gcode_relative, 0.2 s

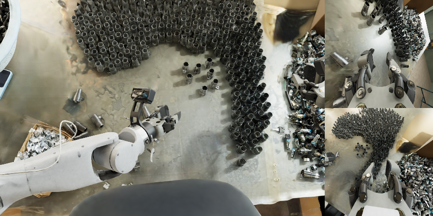R 472 -390 245, 80 34 -50, 40 -92 0, 31. L 429 -57 90, 54 -66 -53, -33 -74 58, 31. Camera 181 -8 935, 31 -2 -95, -6 -100 0

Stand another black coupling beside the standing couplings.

T2 G91 G1 X-12.2 Y13.8 Z-1.1 A-1.2 B6.0 C5.6 S30.6
